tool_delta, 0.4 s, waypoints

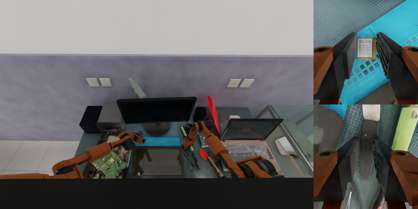R 218 993 392, 0 100 1, 92 0 40, 17. L -113 989 470, 24 90 36, 83 0 -56, 24. Base. Camera 1009, 0 77 64, 100 0 0

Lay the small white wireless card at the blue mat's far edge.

R502496490500500500496 L503499492501500500497 B500500499
